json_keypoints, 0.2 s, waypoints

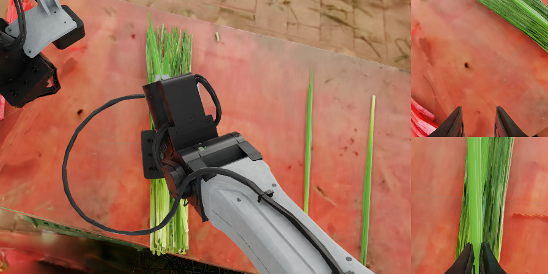R 326 27 127, 54 20 -82, 35 -94 0, 8. L 346 219 194, 42 -23 -88, -56 -82 -5, 28. Camera 4 -9 718, 51 -2 -86, 19 -97 13
{"right": {"points": [261.7, 2.4, 225.2, 321.5, 39.7, 127.2, 331.1, 13.8, 127.1]}, "left": {"points": [295.6, 247.1, 299.6, 332.8, 199.3, 193.3, 359.6, 238.5, 195.7]}}

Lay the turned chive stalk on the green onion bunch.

{"right": {"points": [258.8, -0.3, 227.6, 326.9, 27.1, 131.9, 332.4, 3.6, 132.1]}, "left": {"points": [287.8, 250.9, 293.0, 332.8, 211.3, 186.4, 348.5, 254.9, 187.0]}}
